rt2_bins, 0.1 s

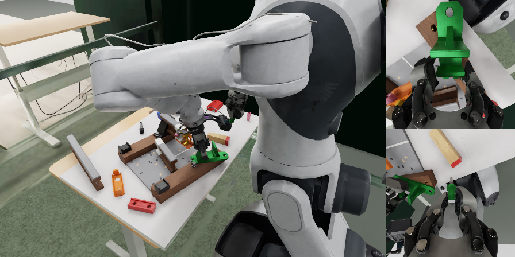R 205 -112 148, 6 12 -99, -46 -88 -13, 13. L 228 67 78, -18 -18 -97, -70 71 0, 46. Camera -114 660 698, 44 -67 -60, -83 -55 0

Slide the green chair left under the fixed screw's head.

0 128 128 128 128 128 128 255 128 128 128 128 128 130 255
